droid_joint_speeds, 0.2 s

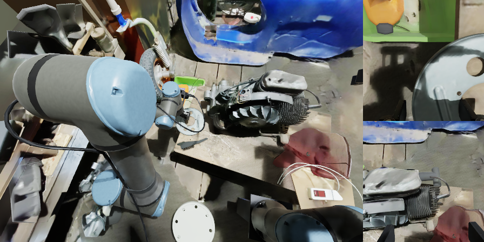R joints -72 -54 -112 -78 82 14, 375 -366 510, 48 -1 -87, 2 -100 2, 88. L joints -90 -114 -136 -20 90 8, 413 173 14, 3 -2 -100, -13 -99 1, 67. Camera 76 -5 850, 35 18 -92, 21 -97 -11

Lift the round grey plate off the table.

[0.00, 0.00, 0.00, 0.00, 0.00, 0.00, 0.00, 0.21, -0.01, -0.10, 0.15, -0.26, 0.21, 0.23]
